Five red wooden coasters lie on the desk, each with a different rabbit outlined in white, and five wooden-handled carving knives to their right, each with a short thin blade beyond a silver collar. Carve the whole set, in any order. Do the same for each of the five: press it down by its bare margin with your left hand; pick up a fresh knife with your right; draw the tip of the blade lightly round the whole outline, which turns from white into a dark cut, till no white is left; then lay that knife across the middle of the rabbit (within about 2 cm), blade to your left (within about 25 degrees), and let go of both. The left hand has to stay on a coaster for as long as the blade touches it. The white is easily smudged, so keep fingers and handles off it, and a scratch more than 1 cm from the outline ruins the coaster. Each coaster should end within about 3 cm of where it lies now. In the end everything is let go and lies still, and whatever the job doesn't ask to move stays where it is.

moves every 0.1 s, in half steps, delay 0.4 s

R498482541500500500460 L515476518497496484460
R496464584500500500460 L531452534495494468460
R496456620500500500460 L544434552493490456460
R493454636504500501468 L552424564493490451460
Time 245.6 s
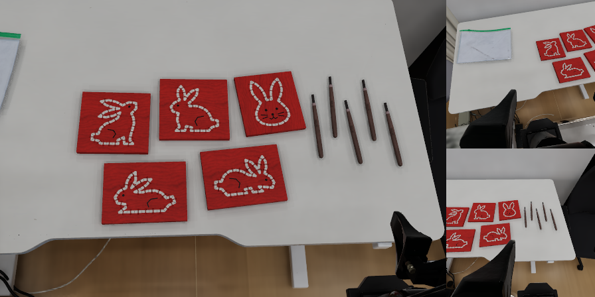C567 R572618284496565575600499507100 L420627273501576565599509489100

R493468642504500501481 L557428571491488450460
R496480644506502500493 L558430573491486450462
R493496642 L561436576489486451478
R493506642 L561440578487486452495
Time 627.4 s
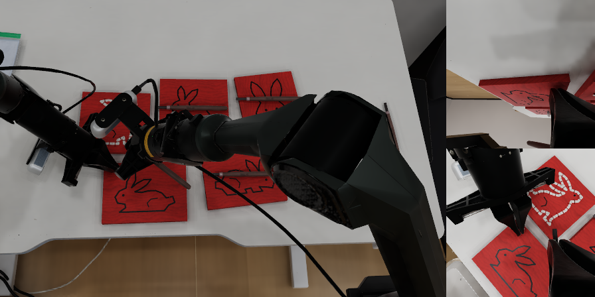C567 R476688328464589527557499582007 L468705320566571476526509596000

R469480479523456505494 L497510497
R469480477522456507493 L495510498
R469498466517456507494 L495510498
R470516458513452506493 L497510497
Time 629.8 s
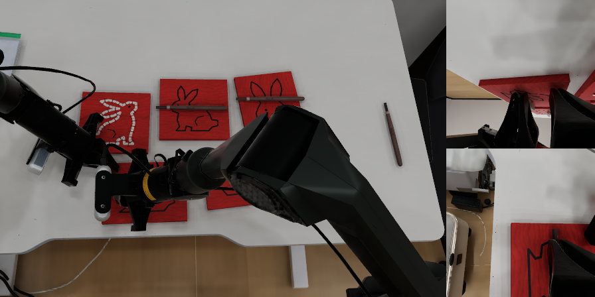C567 R469706310448585510492483598007 L468705320566571476526509596000

R494492506 L495510498
R494492508 L495510498
R496492506 L495510498
R496492506 L497510497
R498492505 L497510497
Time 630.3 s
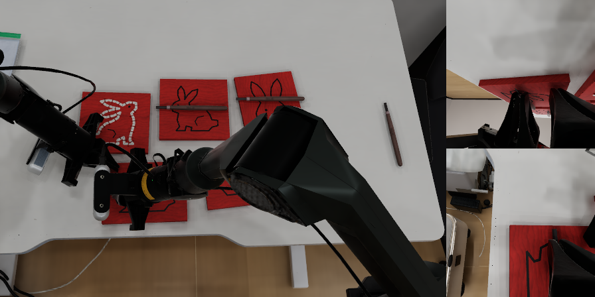C567 R469706310447584510492483598007 L468705320566571476526509596000

R498494505 L495510498
R499494503 L495510498
R499494503 L497510497
R499494503 L497510497
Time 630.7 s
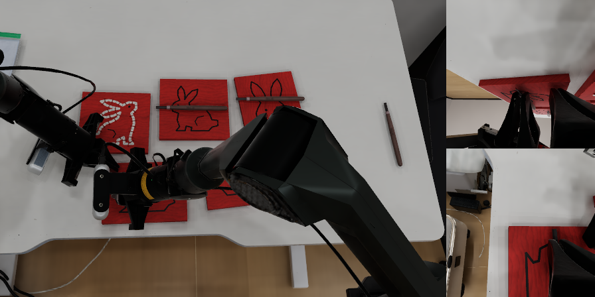C567 R468706311447584511492483598007 L468705320566571476526509596000

R499496503 L495510498
R499496503 L495510498
R499496503 L497510497
R499496503 L497510497
R499496503 L495510498
R499496503 L495510498
R499496503 L497510497
L497510497
L495510498
L495510498
L495510498
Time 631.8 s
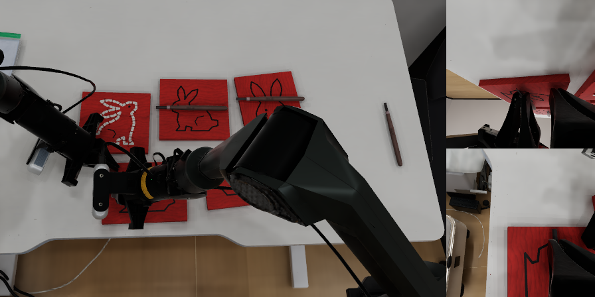C567 R468706311447584511492482598007 L468705320566571476526509596000

R499500498500500500517 L495510498
R499500498500500500517 L497510497
R500500500500500500513 L497510497
L497510497
L495510498
L495510498
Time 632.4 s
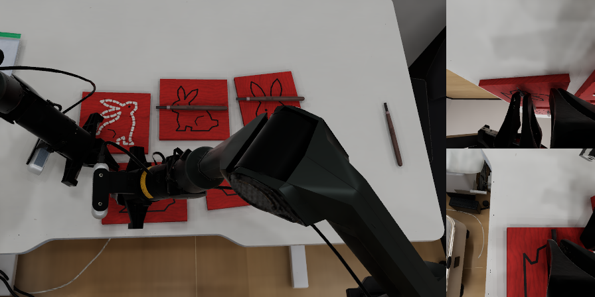C567 R468705311447584511492482598016 L468705320566571476526509596000

L495510498
R502498499 L497502497
R502496499 L497496497
R502476499500500500512 L497476497
R502460499498500501512 L497456497
R508428516504504501506 L503414508508502497500
R513408531509508501500 L514376516513506489500
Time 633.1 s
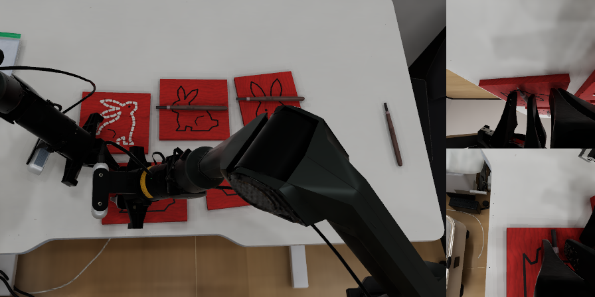C567 R468705311447584511493482598023 L468705320566571476526509596000

R538422561509518501500 L505382551517502488500
R560446587505526502500 L493404581517494488500
R586482599498530501500 L474440607514488493500
R597502601496534499500 L460460620514482497500
